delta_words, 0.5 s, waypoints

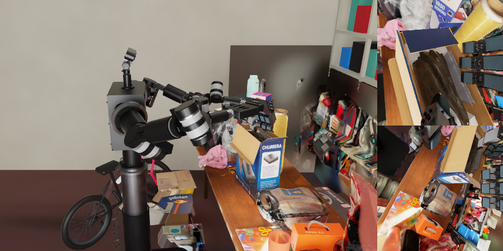R 253 556 1456, 2 100 8, -100 1 7, 114, tips -112 -40 144, -161 -173 131, -136 -196 131, -109 -214 123. L 392 648 1725, -14 97 18, 79 0 61, 56, tips -109 61 134, -117 124 137, -91 141 136, -70 163 128. Base. Camera 1027, 0 34 94, 100 0 0

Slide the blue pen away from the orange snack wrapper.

R right 0t500500500i500500500m501501500r500500500 L left 65 up 48 away 37 tipnear 2 cw 1 close 1t500500500i500500500m500500500r500500500 B500500500
